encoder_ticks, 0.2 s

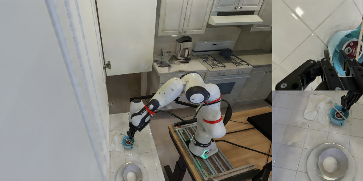R joints -9 16 -15 -132 34 150 -4, 498 -203 65, 17 15 -97, 74 63 23, 24. Camera 656 510 1082, -21 -77 -60, -96 26 0
1944,2235,1876,542,2438,3755,2004,24

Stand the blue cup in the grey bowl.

1944,2235,1876,542,2439,3755,2004,0
